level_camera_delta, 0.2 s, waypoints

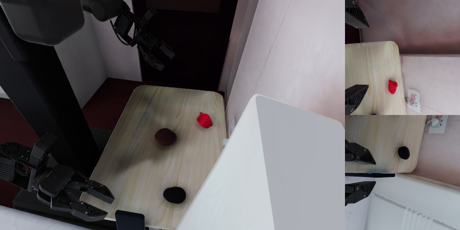R -167 502 186, 86 45 -24, -14 -23 -96, 36. L -3 416 731, 76 56 -32, -36 -4 -93, 108. Camera 553, 0 69 72, 100 0 0

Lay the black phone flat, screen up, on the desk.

R533509487500500500495
